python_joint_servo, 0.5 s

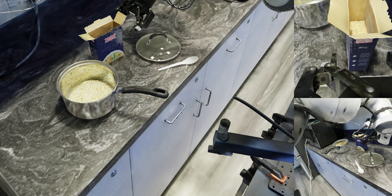R joints -20 60 5 -57 52 102 66, 780 -27 94, 16 81 -56, 98 -21 -3, 83. Camera 226 634 699, 38 -55 -75, -83 -56 0
arm.servo_j([-0.349, 1.042, 0.088, -0.993, 0.905, 1.778, 1.156])
arm.gripper.move(0.083)

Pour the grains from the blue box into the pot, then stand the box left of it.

arm.servo_j([-0.321, 1.052, 0.100, -1.024, 0.913, 1.856, 1.122])
arm.gripper.move(0.084)
